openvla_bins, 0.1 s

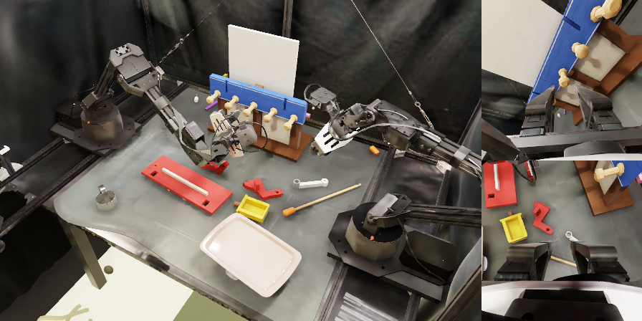R 196 -32 983, -39 31 87, 72 -49 50, 24. L 4 -133 1176, 49 -58 65, 44 81 39, 35. Camera 855, 0 -74 -68

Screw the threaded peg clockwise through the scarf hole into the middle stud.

128 128 128 128 128 128 105 129 127 129 125 131 125 163
